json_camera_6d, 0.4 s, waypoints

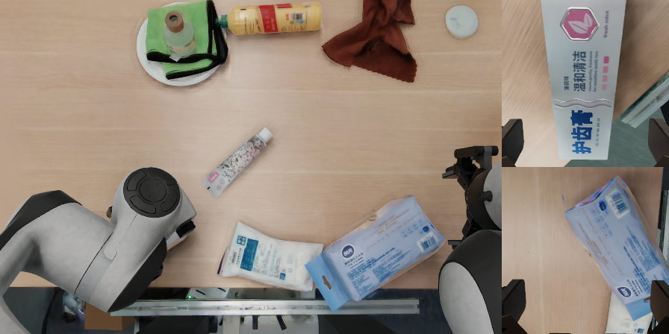R 280 58 584, 0 17 99, 0 99 -17, 85. L -224 155 794, -32 38 87, 56 81 -15, 85. Camera 902, -2 -18 -98
{"right": {"position": [0.280, 0.058, 0.584], "rotation": [1.000, -0.005, -0.001, 0.005, 0.985, -0.172], "gripper": 0.085}, "left": {"position": [-0.224, 0.155, 0.794], "rotation": [0.762, -0.438, 0.478, 0.562, 0.814, -0.150], "gripper": 0.085}}

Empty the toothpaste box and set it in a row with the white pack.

{"right": {"position": [0.280, 0.058, 0.584], "rotation": [1.000, -0.005, -0.001, 0.005, 0.985, -0.173], "gripper": 0.085}, "left": {"position": [-0.197, 0.132, 0.734], "rotation": [0.767, -0.423, 0.482, 0.552, 0.818, -0.161], "gripper": 0.085}}
